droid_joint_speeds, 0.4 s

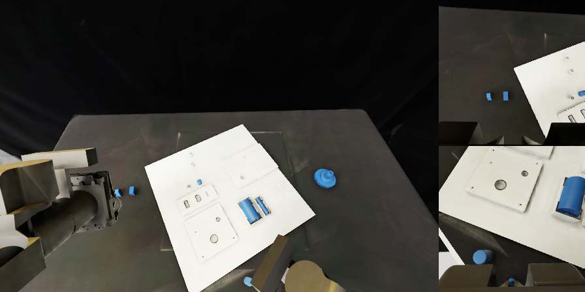R joints 48 54 26 -25 0 1, 147 -88 32, 40 43 -81, 73 -69 -1, 5. L joints 2 69 55 -34 0 0, 308 258 143, 67 2 -74, 3 -100 0, 24. Camera 173 26 553, 56 -3 -83, -7 -100 -1

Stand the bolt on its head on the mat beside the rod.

[0.00, 0.00, -0.01, 0.01, -0.01, 0.00, 1.00, 0.00, 0.00, 0.00, 0.00, 0.00, 0.00, 0.66]
